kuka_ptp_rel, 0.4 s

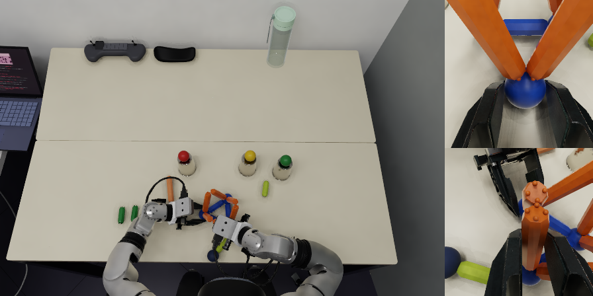R joints -46 -39 43 -43 60 68 -17, 242 11 81, 47 62 -63, 87 -43 22, 17. L joints -38 51 -49 28 -37 -15 -62, 283 61 20, 4 -88 -48, -100 -4 -1, 34. Camera 39 2 1020, 42 -1 -91, -4 -100 -1

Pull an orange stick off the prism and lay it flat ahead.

R: PTP_REL {A1 13.43, A2 -16.45, A3 19.46, A4 3.44, A5 -43.17, A6 -44.96, A7 7.43}
R: GRIP(0.0)
L: GRIP(0.0)
